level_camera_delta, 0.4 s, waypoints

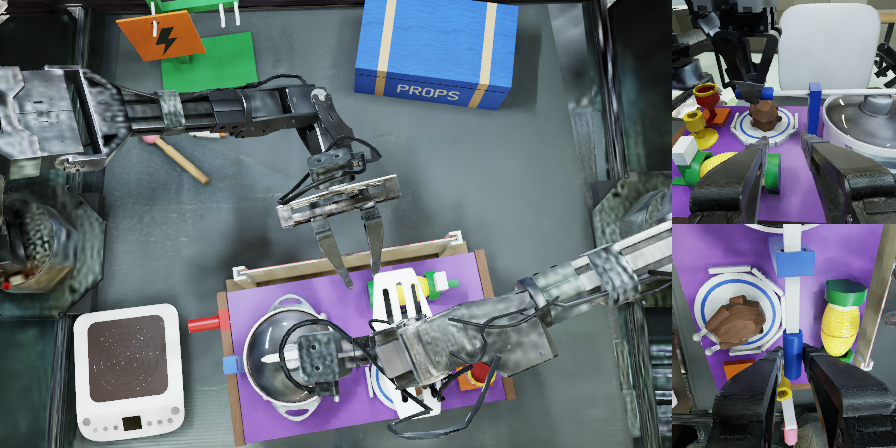R 75 744 22, 0 100 7, -16 -7 99, 14. L 24 750 95, 26 9 -96, -96 1 -26, 25. Camera 949, -1 98 21, 100 1 0

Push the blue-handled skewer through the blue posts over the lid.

R487498500500500501486 L500500500500500500501
